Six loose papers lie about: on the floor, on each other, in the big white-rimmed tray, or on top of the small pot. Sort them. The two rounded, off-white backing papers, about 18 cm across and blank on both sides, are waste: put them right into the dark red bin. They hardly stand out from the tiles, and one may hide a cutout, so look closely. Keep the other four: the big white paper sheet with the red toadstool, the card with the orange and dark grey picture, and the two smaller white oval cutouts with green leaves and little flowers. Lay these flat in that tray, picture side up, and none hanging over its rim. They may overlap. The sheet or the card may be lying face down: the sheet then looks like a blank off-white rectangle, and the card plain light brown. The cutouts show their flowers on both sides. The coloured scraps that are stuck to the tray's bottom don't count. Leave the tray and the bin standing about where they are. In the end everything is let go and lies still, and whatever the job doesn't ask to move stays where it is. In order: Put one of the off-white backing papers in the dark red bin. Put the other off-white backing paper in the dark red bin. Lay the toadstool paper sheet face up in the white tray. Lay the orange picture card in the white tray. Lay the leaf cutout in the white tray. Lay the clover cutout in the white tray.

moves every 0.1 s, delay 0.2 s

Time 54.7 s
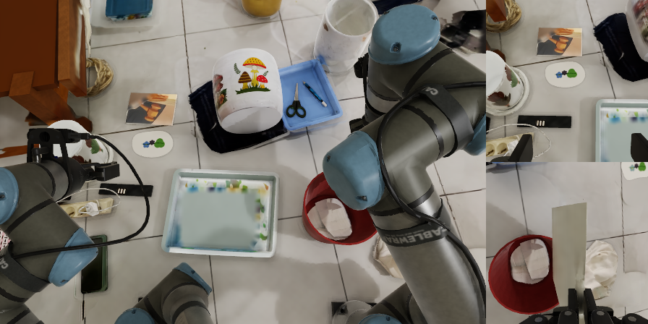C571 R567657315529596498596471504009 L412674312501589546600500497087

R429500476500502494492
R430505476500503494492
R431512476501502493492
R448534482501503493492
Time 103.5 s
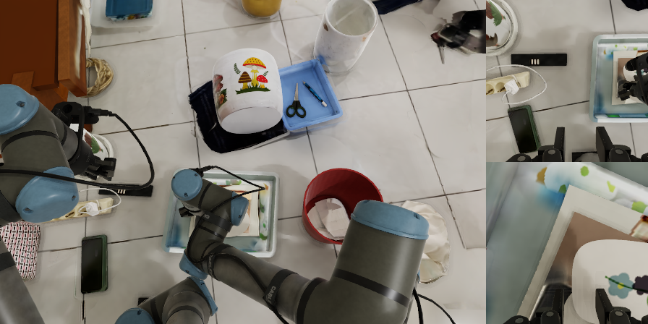C571 R461766302500600500594500535032 L414677306500600500600500494031

R528447500
R548460501
R566473500
R568477500
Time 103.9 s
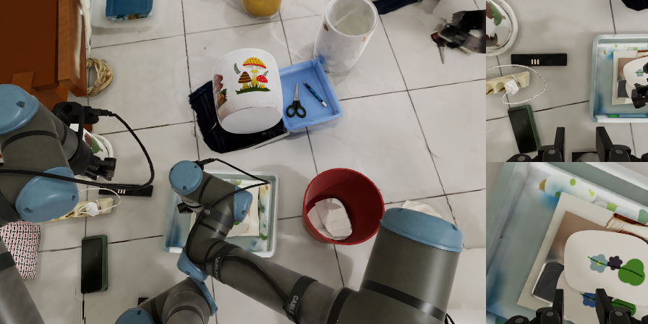C571 R466750302500600500594500535032 L414677306500600500600500494031

R570480500
R569480500
R563482499
R557484499
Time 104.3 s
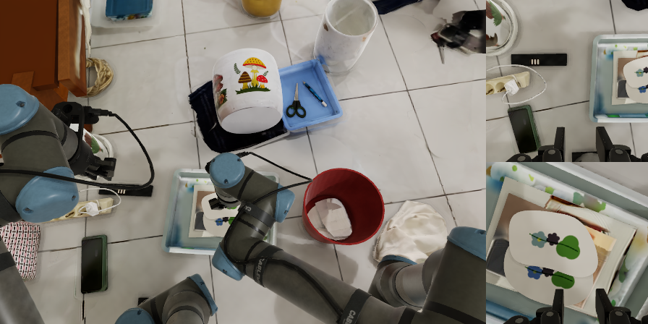C571 R490741302500600500594500535032 L414677306500600500600500494031

R540489500
R528493500
R512497500
R507500500
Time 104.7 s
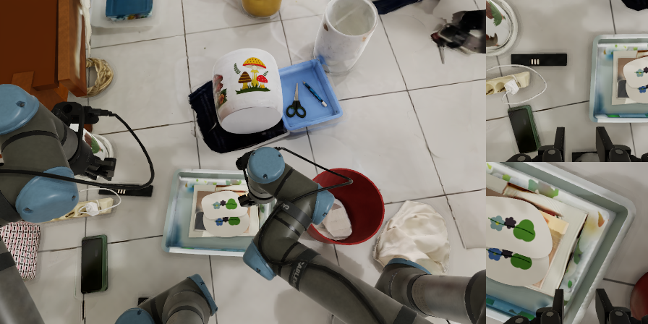C571 R508736303500600500594500535032 L414677306500600500600500494031

hold
hold
hold
hold
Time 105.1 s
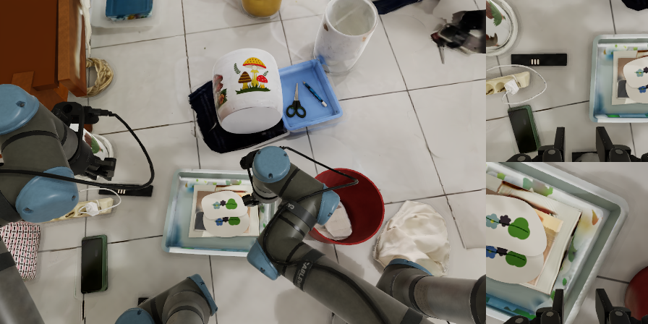C571 R511735303500600500594500535032 L414677306500600500600500494031

hold
hold
hold
hold
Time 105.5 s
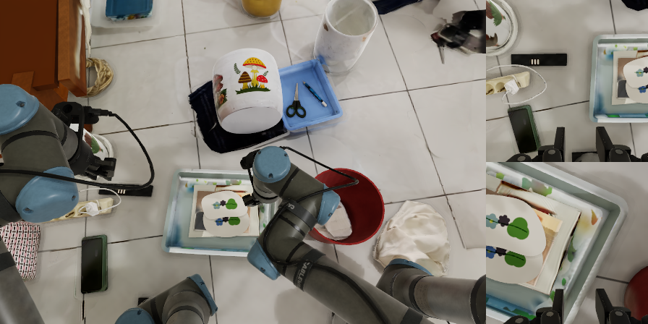C571 R511735303500600500594500535032 L414677306500600500600500494031

hold
hold
hold
hold
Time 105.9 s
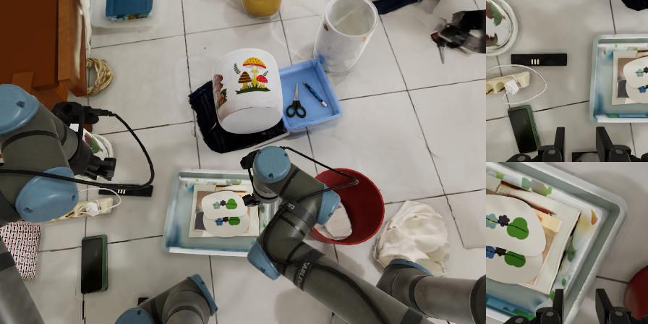C571 R511735303500600500594500535032 L414677306500600500600500494031

hold
hold
hold
hold
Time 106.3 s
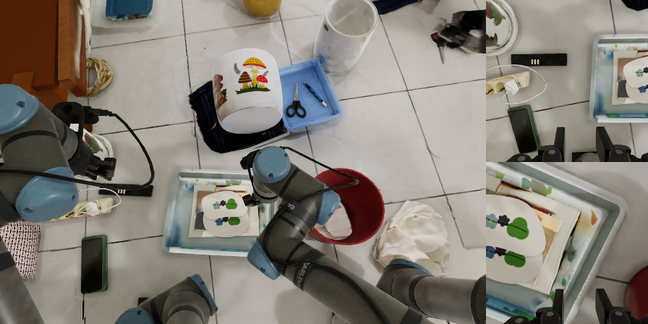C571 R511735303500600500594500535032 L414677306500600500600500494031

done
